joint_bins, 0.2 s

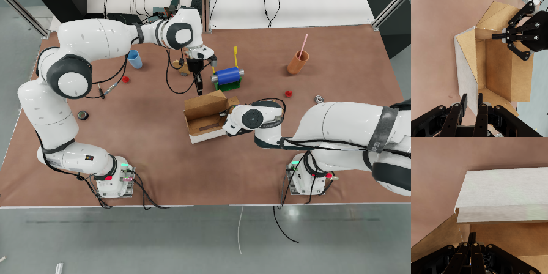R joints -8 -17 71 -152 -30 164 -100, 269 -102 161, 49 12 -87, -23 97 1, 1. L joints -11 32 -41 -92 -7 99 30, 348 45 223, -53 -9 -84, -82 -19 54, 24. Camera -151 9 1051, 30 1 -95, -1 -100 -1

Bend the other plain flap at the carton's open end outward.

128 128 128 128 128 128 128 4 126 99 121 100 132 149 117 68
